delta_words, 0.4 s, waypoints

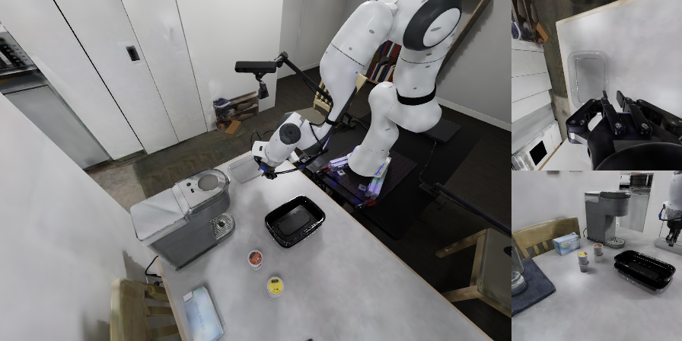R 28 669 578, -22 91 35, 49 41 -77, 29. Camera 746, 0 75 66, 100 0 0

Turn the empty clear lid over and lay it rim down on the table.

R left 11 down 25 away 8 tipaway 0 close 1
